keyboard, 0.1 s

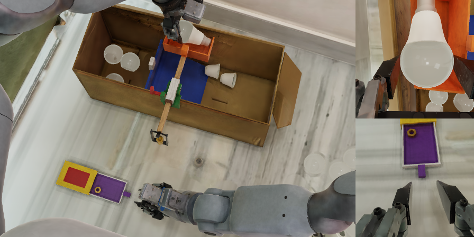R -106 1161 141, -63 75 21, 31 0 95, 32. L 16 974 545, 24 97 0, -31 8 -95, 59. Camera 1211, 0 95 30, 100 0 0

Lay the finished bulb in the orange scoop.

R> x1 L> x11
